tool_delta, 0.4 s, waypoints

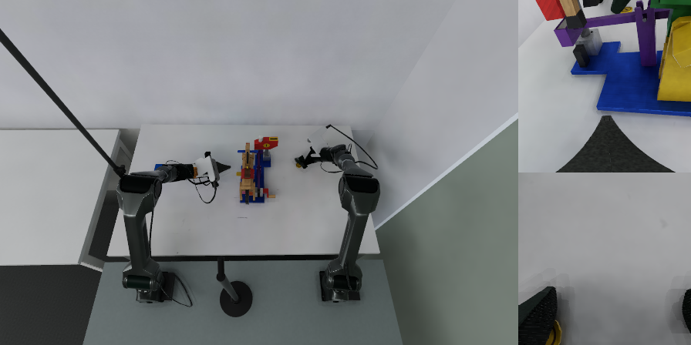R 216 965 645, -42 75 51, 76 -1 65, 92. L -117 927 553, 84 41 36, 28 24 -93, 0. Camera 980, 1 87 50, 100 -1 0

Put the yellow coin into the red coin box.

R477515484494493500501
